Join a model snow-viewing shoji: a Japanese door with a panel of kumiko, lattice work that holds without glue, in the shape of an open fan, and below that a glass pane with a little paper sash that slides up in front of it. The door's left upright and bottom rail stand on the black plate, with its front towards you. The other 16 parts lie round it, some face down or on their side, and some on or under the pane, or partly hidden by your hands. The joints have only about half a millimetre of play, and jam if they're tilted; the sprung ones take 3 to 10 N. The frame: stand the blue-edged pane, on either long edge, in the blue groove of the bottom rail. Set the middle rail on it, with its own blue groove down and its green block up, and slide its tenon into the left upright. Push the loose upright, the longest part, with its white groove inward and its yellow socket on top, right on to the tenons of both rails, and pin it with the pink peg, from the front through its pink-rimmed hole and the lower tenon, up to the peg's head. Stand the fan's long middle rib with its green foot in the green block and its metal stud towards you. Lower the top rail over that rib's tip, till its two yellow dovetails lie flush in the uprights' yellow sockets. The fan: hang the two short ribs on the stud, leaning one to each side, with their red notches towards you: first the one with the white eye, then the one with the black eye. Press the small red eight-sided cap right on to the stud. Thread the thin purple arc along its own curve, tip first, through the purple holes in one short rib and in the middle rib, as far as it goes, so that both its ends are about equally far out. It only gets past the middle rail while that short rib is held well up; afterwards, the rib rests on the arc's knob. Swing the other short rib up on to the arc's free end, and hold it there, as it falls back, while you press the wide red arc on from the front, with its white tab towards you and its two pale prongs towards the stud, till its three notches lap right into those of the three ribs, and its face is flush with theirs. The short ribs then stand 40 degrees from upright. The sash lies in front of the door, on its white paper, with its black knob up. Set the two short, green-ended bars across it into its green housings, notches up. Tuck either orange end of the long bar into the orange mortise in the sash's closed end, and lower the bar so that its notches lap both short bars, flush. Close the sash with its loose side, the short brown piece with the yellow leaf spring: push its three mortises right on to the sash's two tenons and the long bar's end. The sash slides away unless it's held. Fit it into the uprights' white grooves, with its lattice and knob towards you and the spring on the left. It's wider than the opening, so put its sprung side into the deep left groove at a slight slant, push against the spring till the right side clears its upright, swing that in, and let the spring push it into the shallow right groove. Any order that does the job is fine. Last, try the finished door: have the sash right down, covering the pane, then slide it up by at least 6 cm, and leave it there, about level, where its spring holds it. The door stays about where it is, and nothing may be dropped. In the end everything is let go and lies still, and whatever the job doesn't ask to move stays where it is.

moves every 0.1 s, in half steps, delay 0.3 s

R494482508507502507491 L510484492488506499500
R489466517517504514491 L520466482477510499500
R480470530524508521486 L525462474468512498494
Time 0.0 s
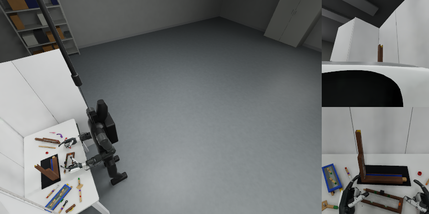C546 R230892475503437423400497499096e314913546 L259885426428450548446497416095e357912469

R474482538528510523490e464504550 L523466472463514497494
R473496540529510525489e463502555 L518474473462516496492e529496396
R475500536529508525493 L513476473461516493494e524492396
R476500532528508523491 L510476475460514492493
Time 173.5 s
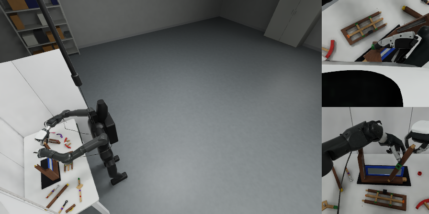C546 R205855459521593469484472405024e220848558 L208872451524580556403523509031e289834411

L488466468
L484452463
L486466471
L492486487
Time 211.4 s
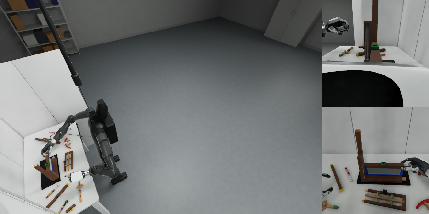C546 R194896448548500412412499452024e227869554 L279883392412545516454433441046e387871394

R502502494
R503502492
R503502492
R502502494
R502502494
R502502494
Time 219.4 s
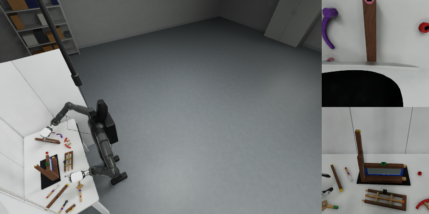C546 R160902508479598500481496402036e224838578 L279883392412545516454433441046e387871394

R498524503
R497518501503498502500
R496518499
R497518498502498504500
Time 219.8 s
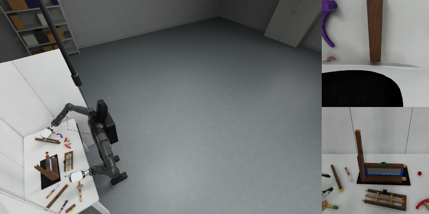C546 R158906510476597503481498402036e224841577 L279883392412545516454433441046e387871394

R497518501
R500514500
R500508500
R502506497
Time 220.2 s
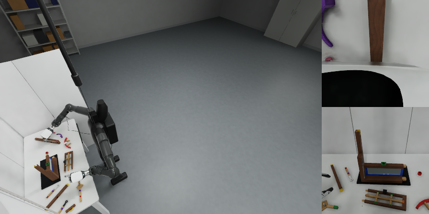C546 R157909510475597503482498402036e224843576 L279883392412545516454433441046e387871394

R503504495
R502504497
hold
hold
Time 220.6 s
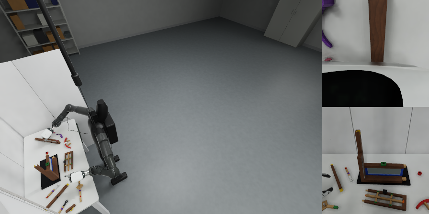C546 R157909511475597503482499402036e224843575 L279883392412545516454433441046e387871394

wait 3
R498514499
R498526499502500501500
R499532502
R499530502
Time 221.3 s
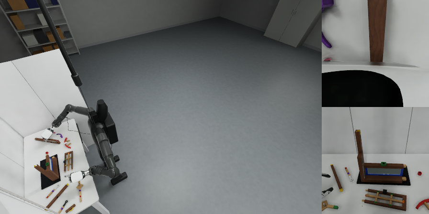C546 R157910510474596503482499402036e224844575 L279883392412545516454433441046e387871394

R499516502
R500512500
R497512501
R499514502
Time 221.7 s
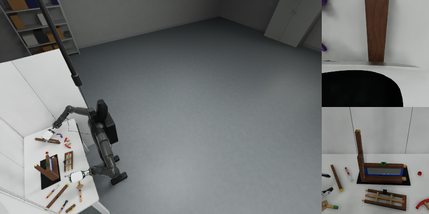C546 R157915510474596504482500402036e224847573 L279883392412545516454433441046e387871394

R500516500501500498492
R497516501501500498492
R496512499
R500506500
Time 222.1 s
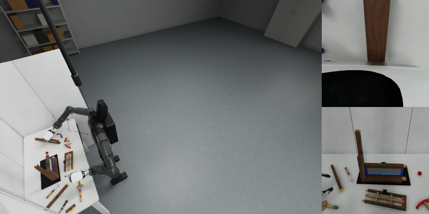C546 R156917510474596504482500402036e224849572 L279883392412545516454433441046e387871394

hold
hold
hold
R499500502501500498469
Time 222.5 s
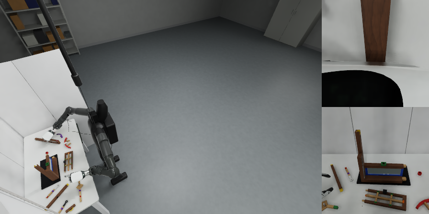C546 R156919510474596504482500402034e224850571 L279883392412545516454433441046e387871394

R500500500501500498469
R500500500500500500483
R500502500500500500483
R499500502500500500483
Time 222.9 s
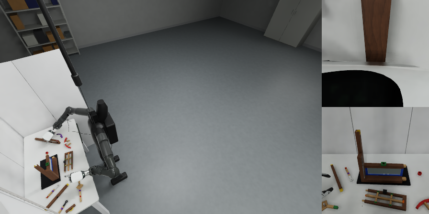C546 R156919510474597505482500402021e224850571 L279883392412545516454433441046e387871394

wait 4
R497482501
R496464499
R507442507503502499490
R514420512502500501490 Le509520516
R510428507 Le511522519
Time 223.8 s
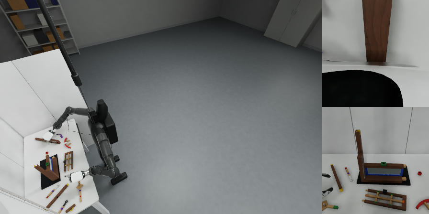C546 R157918511476597506483502401021e224848572 L279883392412545516454433441046e387871395

R528452505504496505490 L495502504511500502500
R554472505511490505490 L487502505518502502500
R568476503512486503490 L481492504517502504500
R567472490508484506490 L477488506518504505500
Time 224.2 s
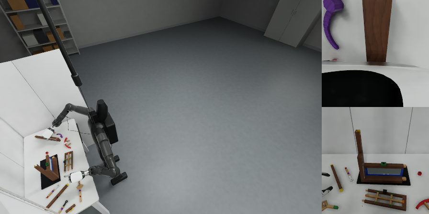C546 R161909514476596510483506402021e225840578 L278883392412545517455434440046e387873396

R565466479507480512490 L474484507521504505500
R565466471505480511490 L473484508521504505500
R563464463502480511490 L472484510521506505506
R558460460502478516490 L472486510522506503506
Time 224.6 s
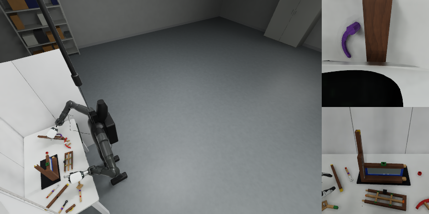C546 R174907514471594516494515401021e227835583 L275885393412541524454444431046e385876397

R552462458500478514490e507498512 L474484509521504502500
R549462456497478515490e504504508 L476480510521506502507
R551460453494478516490 L476482510522506503507
R547464455495480514490 L477484509519504503505
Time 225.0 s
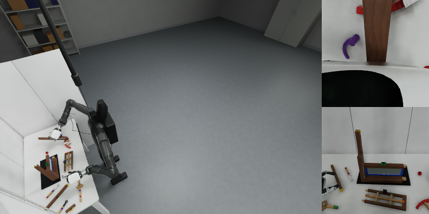C546 R187902507461591515508519402021e228833585 L270884395413536533453456424047e382878397

R547460452494480516490 L477484513521506502507e476492486
R546454446492478519490 L474484517523508501507e473486479
R544458450491480513490e498512496 L477478513518506502506
R545462448491480513490e497518493 L477470513516506506507
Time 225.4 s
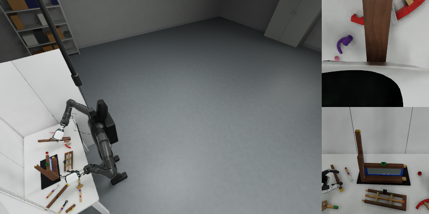C546 R195897500451587509519520404021e228833586 L266884397414530541450470418051e378878396

R544458445489480517490 L475476519519508503507e473486482
R542464451491480513490 L479482517519508501505e474478478
R542462449488480514490 L478472522518510502507
R541456446488478518490 L475464522521510505507
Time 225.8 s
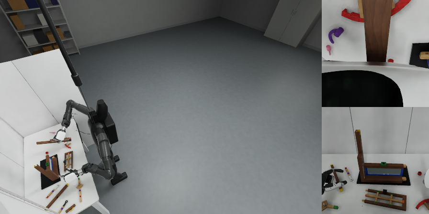C546 R204892491442581498530519407021e227835584 L263884401416524549447485416056e374877393

R538460451487482515490 L478470522518508505506
R539460449487480515490e495524482 L478474526519508503508e472478481
R540460445486478517490e493528478 L476476532523510501507e467470478
R535466451488482514490 L479468524517510504505
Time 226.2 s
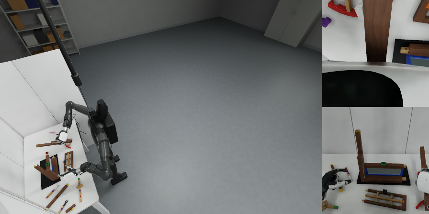C546 R212887483435575486541518411021e226837581 L259882404418517555444497417059e369874390

R538470451488482514490 L479456520516510506508
R540466445486478517490 L480464530522510503508
R534470453488482514490 L482470527517510504505e472474484
R535476449487482515490 L480468533519510503508e467468480
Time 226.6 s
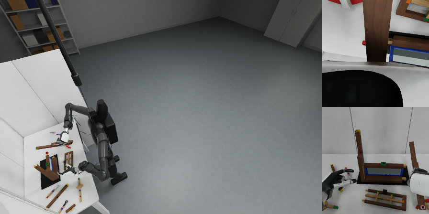C546 R218882474430567473550518415021e224841576 L256881410422510561440513421064e364871388

R537478438485478522490e492532458 L477462538526512501508
R529484454491484513490 L480458523516508506505
R526494455492484516490 L480456533516510506507
R525498445489482524490 L480460544526512501507e463480490
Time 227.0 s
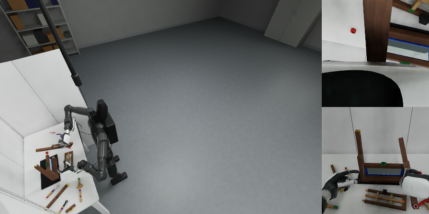C546 R225879464427555459559520422021e222845570 L253880417426502567437529428069e359868386

R522500457493486514490 L483464537518510505506e469478489
R525502464492488512490 L479458534514510507500
R522500464490486518490 L477460538518510502500
R525502464492486516490 L478460540518510502500
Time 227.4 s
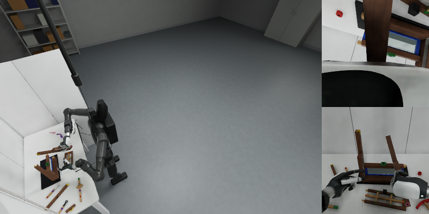C546 R230880456426545450564524427021e221849563 L251877423429494570434541437073e354865384

R523492477492490512490 L480462537513508506500
R519482486491494506490 L482468531508506506500e467488499
R518478491491494503490e504514498 L484474528507506504500e469486499
R516480494491496503490e503512499 L484470523506506506500
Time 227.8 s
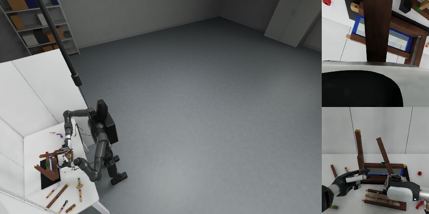C546 R233882451426535443567529431021e221853558 L248874428431488572433549444073e349863384

R513480495492496502490 L485470519506504506500
R513480495493496503490 L486472517506504506500
R513478492492496504490 L486474517506504506500
R514478493492496504490 L487476520506504506500
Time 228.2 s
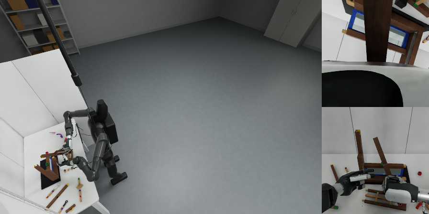C546 R235880450427532440568528432021e222854557 L246874432432487573433552447073e345862384

R509482494494498501490 L490478515503502507500e484492499
R505484496 L493478510503502507500e489490498
R502486497 L495476504502502508500
R502486497 L494476501502502508500
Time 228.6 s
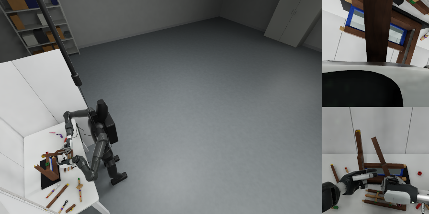C546 R237879449427529438569528433021e222855557 L245873434433486573433553448073e342861384

R502486497 L496478502503502507500
R502486497 L496478502503502507500
R502488497 L496484502501502506500
R499490497 L497492501
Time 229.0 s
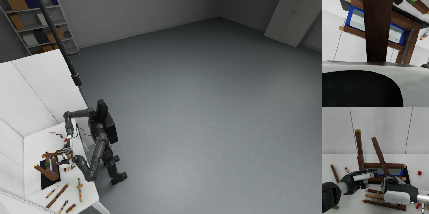C546 R238879449427529438569528433021e222855557 L244872435433486573433553449073e341860384

R499494497 L499496502
R500496500
hold
hold
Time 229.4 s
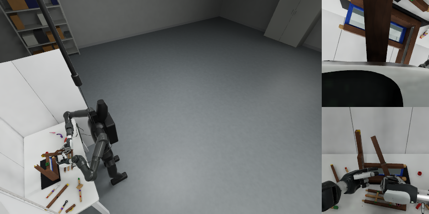C546 R238878449428528437569527433021e222855557 L244871435434484574431552450073e341860384

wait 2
L491498510
L482498519
L479496524
L485496519
L487496515
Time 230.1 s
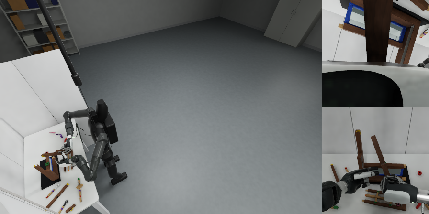C546 R238877449428528437569527433021e222855557 L243870436434484573431552450073e340861384

L488498514498502499500
L488498514e479490503
L491500510
L491498510
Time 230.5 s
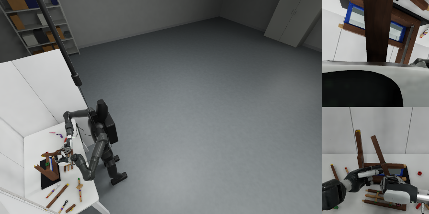C546 R238877449428528437569527433021e222855557 L240869439435483574430551450074e336861385

L489498512
L492500512
L496502507500500500492
L496502502500500500492
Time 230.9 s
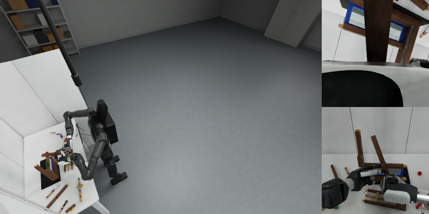C546 R238877449428528437569527433021e222855557 L239868441435484574430551450074e333861386

L497504501
hold
Le497492498
Le497492498
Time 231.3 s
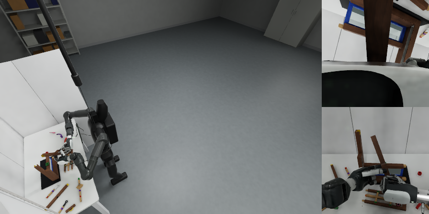C546 R238877449428528437569527433021e222855557 L238868441435484574430551450072e332861386

L500498500500500500465
L500498500500500500465
L500500500500500500479
L500500500500500500479
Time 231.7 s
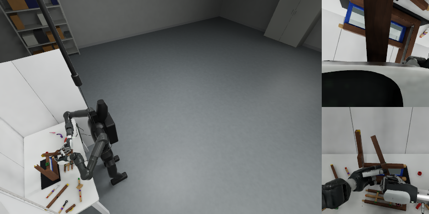C546 R238877449428528437569527433021e222855557 L238869442435484574430551450060e331860386

L500498500500500500479
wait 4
R500500500500500500514
R500500500500500500505
hold
hold
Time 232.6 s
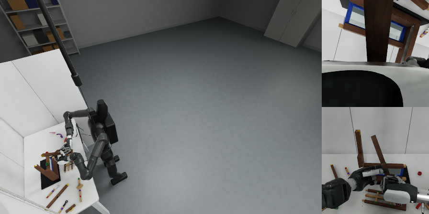C546 R238877449428528437569527433021e222855557 L238869442435484574430551450060e331860386

hold
hold
R501506503502500501518
R501510506502500501518
R498510506503500499511
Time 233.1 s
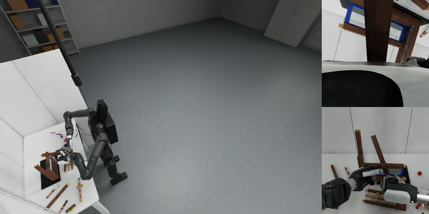C546 R238877449428528437569527433021e222855557 L238869442435484574430551450060e331860386

R497510505503502499505
R507506512
R518502520
R523502523
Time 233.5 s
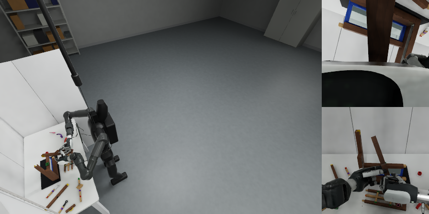C546 R238877449428527437569527433032e222854557 L238870442435484574431552450060e331860386

R519504522
R515508520
R510508517
R510508514
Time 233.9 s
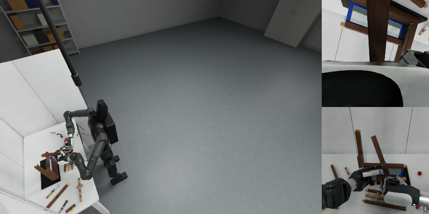C546 R242874452428527437569526432032e222854558 L238869442435484574430552450060e331860386

R510508514
R512510515
R510510514
R503512509
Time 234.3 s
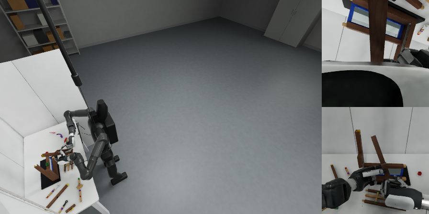C546 R244873454428527437569526432033e222854560 L238869442435484574430551450060e331860386

R499512504
R498512503
R498512503
R498512503
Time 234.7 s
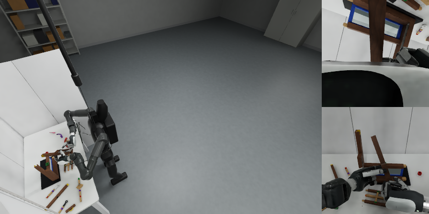C546 R245873455428527436569526432033e222854560 L238869442435484574430551450060e331860386

R498510503
R499506502
hold
hold
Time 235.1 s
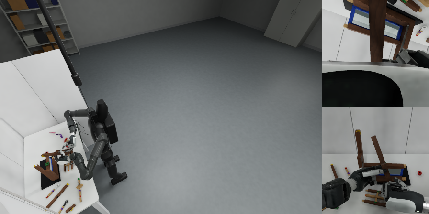C546 R245874455428528437569526433033e222854560 L238869442435484574430551450060e331860386

hold
R514480514498498492500
R530458527497494483500
R528450523496492473506
R515452513497490469506
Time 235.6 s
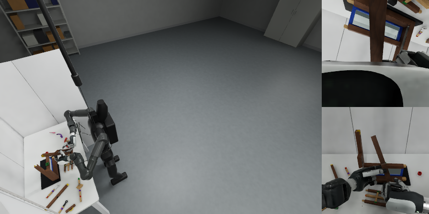C546 R246874456428530437569526433033e222853562 L238869442435484574430551450060e331860386

R504458508497490469506
R497466508497492469505
R494470506495494468506
R493470507495494468505e508506527
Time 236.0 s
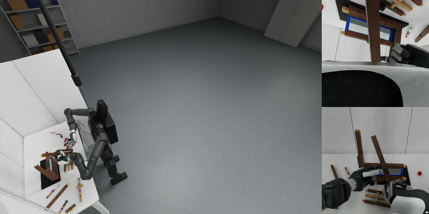C546 R251868460441544433578510438035e222849566 L238869442435484574430551450060e331860386

R493470507494494469505e511516527 L474498517499498509490
R490474508494496469505 L450496534497498519490
R492484504496498478505 L454500539500500514490
R492484504493500481505 L454500546502502511490
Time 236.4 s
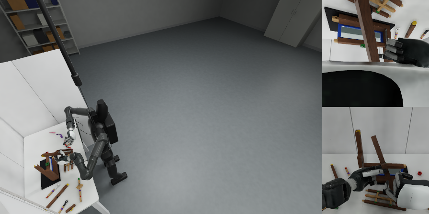C546 R250862462456555429581490442036e223848570 L237868442435484574429548448060e329861387

R496484507494498477505e510524517 L446488548499500516490
R493484507494498477505e514528519 L440482549499500519490
R490484508494498477505 L436484548495504514490
R490484508494500477505 L429486544491506513490
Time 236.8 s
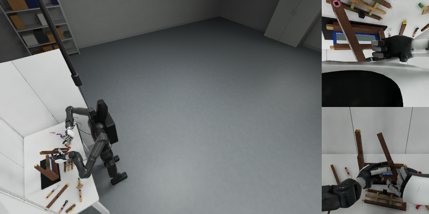C546 R250859463466559427579475444038e225850574 L227868447435479573426539445060e321866393

R487482508493500478500 L428484536487504513490
R487482508492500476505e514528514 L426486532482504509490
R484484509491502474505e517536514 L424490531477508509490
R488486507491502477500 L433490527478508507490
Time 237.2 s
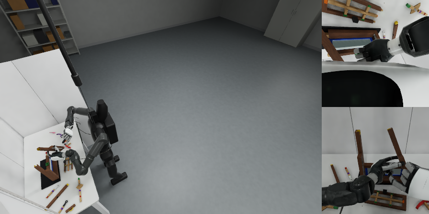C546 R248857464477561425575462446039e227853577 L214866453438478575422528444060e311867400

R486486507490500472500 L435502521473506504490
R479482510489502466500 L431510521467508502490
R472486513487506465505e523538516 L438522521464510503490e455478537
R471490514489506466505e526546515 L448526520464510503490e462482535
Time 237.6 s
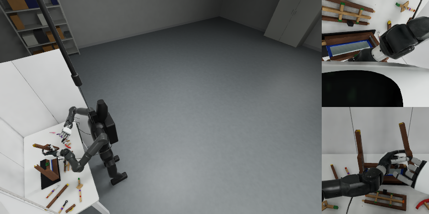C546 R246855466488561422567447448039e229858579 L202866456442487580419517444060e302863406

R468496515487506465505 L467542516469510499490
R464498517487508465505 L482552517472510498490
R464504517489510466505 L491532510484504499490
R463506519489512466505 L494508506
